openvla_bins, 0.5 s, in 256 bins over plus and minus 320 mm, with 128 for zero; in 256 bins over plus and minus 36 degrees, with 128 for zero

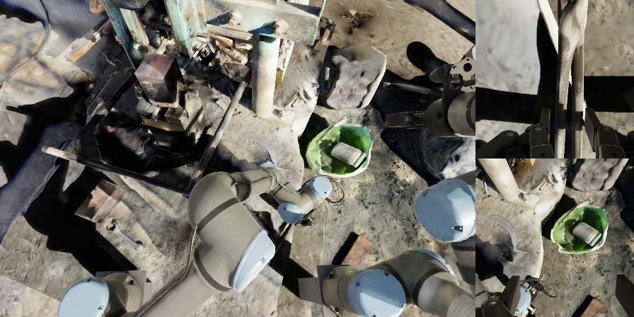R 400 -86 649, -1 -6 100, 100 -1 1, 87. L 236 263 1167, -14 55 82, 79 56 -25, 35. Camera 1179, 1 -41 -91

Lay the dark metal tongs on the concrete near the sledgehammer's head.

128 128 128 128 128 128 254 128 128 128 128 128 128 0
